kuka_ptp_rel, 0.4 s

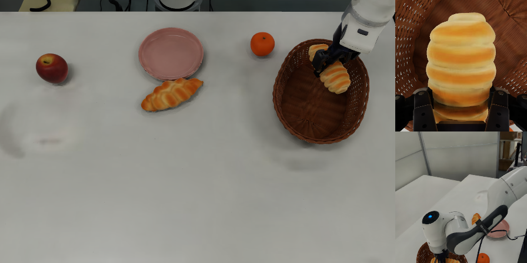R joints 32 26 14 -94 -8 117 25, 483 463 89, 0 -1 -100, 41 -91 1, 57. Camera 997 120 751, -42 0 -91, -6 100 3

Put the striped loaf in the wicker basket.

PTP_REL {A1 0.50, A2 2.39, A3 -0.10, A4 -0.49, A5 -0.65, A6 2.74, A7 1.41}
GRIP(16.2)
